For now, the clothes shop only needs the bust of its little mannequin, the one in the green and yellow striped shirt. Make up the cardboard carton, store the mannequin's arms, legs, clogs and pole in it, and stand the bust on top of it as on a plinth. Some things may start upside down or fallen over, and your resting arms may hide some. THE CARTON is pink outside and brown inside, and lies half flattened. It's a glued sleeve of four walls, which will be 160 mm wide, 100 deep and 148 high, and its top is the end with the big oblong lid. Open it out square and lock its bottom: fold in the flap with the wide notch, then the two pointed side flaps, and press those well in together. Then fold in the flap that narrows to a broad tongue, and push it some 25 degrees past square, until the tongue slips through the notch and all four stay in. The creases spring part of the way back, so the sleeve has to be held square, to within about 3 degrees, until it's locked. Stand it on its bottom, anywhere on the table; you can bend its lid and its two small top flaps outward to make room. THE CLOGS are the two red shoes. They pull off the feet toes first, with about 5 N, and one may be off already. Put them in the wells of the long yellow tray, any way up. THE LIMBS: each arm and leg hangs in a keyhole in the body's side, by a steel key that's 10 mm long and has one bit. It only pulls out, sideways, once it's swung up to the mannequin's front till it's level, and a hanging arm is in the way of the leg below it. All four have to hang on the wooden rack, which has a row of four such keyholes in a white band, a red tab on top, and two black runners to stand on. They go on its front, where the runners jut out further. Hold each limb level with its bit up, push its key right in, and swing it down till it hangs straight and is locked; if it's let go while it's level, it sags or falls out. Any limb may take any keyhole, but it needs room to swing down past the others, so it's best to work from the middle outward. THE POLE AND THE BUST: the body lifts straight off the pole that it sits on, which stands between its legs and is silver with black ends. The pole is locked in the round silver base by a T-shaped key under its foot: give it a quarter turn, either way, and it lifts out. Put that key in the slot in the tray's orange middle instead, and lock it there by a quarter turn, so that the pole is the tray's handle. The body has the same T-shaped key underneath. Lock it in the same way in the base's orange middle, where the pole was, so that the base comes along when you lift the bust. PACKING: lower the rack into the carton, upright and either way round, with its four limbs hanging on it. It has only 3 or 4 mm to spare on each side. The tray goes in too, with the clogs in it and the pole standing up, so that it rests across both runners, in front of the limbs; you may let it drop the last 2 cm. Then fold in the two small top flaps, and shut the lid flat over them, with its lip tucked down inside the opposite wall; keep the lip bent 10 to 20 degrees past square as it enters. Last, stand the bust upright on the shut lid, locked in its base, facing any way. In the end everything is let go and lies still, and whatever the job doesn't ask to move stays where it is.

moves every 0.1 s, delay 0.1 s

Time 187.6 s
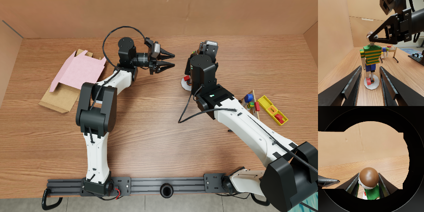C570 R540636354511531594599504487041 L515649354600500497497501400041

R493530495490474494500
R492530495490474494500
R492531494491474494490
R491531494491474495490
R491531493492474495504
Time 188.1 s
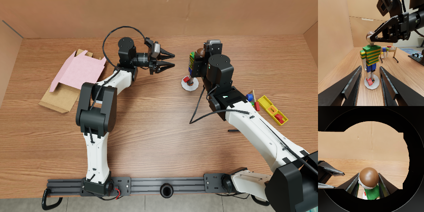C570 R539636354486532594599503514041 L515649354600500497497501400041

R491530497491474496500
R490530500491474496500
R491529499491474497490
R491528498492474497490
R491527497492474498504
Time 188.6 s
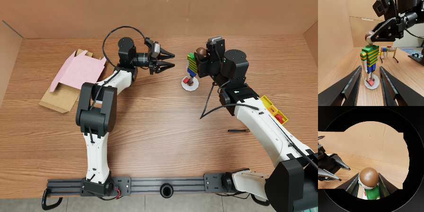C570 R538636355461533586592503540041 L515649354600500497497501400041

R491526496493474498500
R491525496494474498500
R492524495494475499490
R492520496496475499490
R492515497498475500504
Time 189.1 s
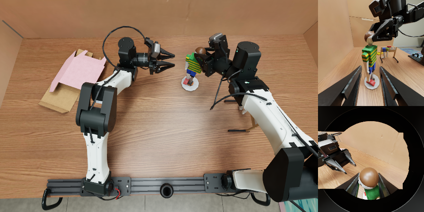C570 R537636355440534572577503563041 L515649354600500497497501400041

R492512497499474500500
R493508497501474500500
R493507497502478500490 L504500500
R494506498502483501490 L508499501
R495505499502487500504 L511499501
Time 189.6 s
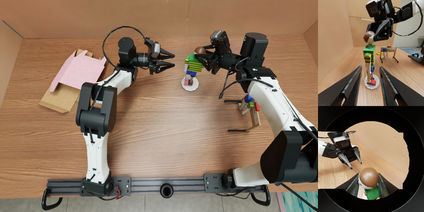C570 R536636354423533555559503580041 L515649354600500497497500400041

R496504500502489500500 L512499502500500500500
R496503501502490500500 L514500501
R497503502502491501490 L516501500
R498502503502491501490 L516502500499501501500
R498502503502493501504 L513504500
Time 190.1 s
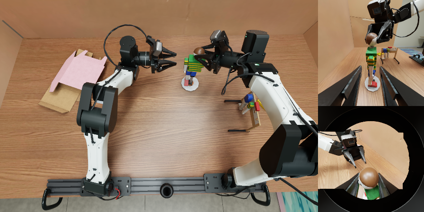C570 R536636354419533548552503586041 L518648355600500497497498400041

R498502503502495500500 L510504500
R498502503502496500500 L508502499
R498502503502497500490 L508503499
R499502504502497500490 L508503499
R499502503501498500504 L508503499
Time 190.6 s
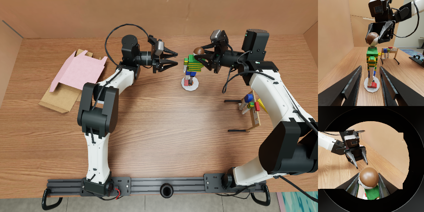C570 R535636354417532546549502587041 L519648355600500498498499400041

R500502502 L507504499
R501503502501500499490 L504505500
R501503501 L501506501
R501502502500501499504 L500506501
R501502502 L500507501
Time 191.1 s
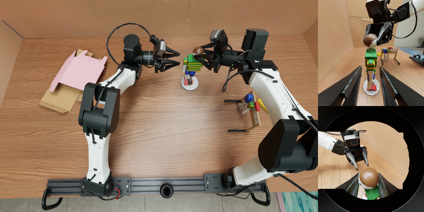C570 R535636354416531544547501588041 L520647355600500497497501400041

R501502502 L500506501
R501502501500501500490 L500506501
R501502501 L500506501
R501502501500501500504 L500505500
R501502500 L500502500
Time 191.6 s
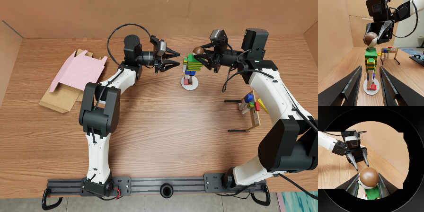C570 R535636354416531545547501588041 L520648355600500497497500400041

R501502500
R501502500499501500490
R501502500
R500502499499500500504
R500502499 L503499500500500499500
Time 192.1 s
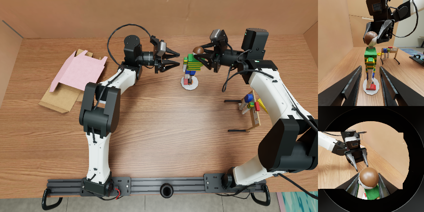C570 R535636354416531545547500588041 L520648355600500497497500400041

R500502499 L506498500
R500502499499500500490 L509499500499501498500
R500502499 L511500500
R500502499499500500504 L511500500496500499500
R500502499 L510500500496500499500
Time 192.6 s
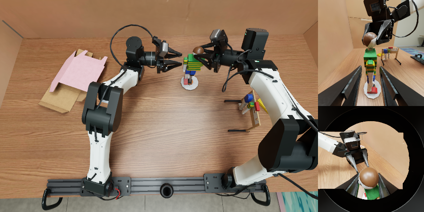C570 R535636354416531545547500588041 L524649355600499496496502400041

R500502499 L507498501
R500502499499500500490 L506500501
L507501501
R500502499499500500504 L507500501
L505499501
